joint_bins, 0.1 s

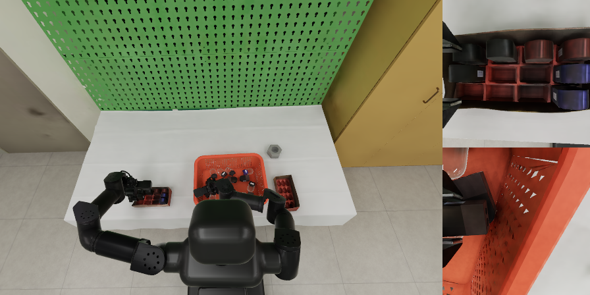R joints -46 -12 84 -89 24 48 49, 449 96 50, 31 29 -90, 84 35 40, 40. L joints -105 78 -140 -87 9 6 -55, 381 525 99, 0 0 -100, -100 -2 0, 54. Camera -89 -21 1403, 53 3 -85, 1 -100 -2

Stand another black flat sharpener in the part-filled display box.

125 124 128 116 129 135 135 0 120 134 130 122 123 130 117 133
